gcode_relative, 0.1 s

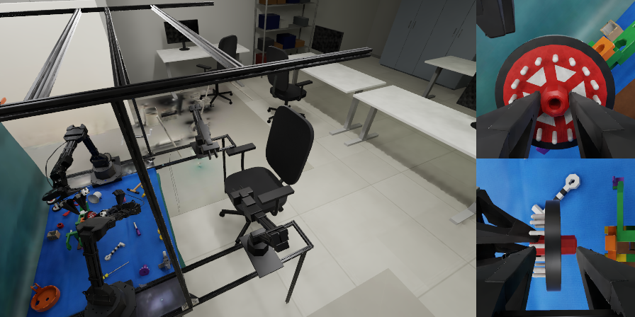R 55 48 250, -23 58 -79, 94 -7 -33, 30. L 6 64 189, 95 -26 -14, -28 -66 -70, 21. Camera -346 1033 1182, -32 -70 -63, -91 42 0

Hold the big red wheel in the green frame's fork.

T1 G91 G1 X-0.4 Y1.4 Z-2.2 A0.0 B0.0 C0.0 S29.4
T2 G91 G1 X0.0 Y0.0 Z0.0 A0.0 B0.0 C0.0 S0.0
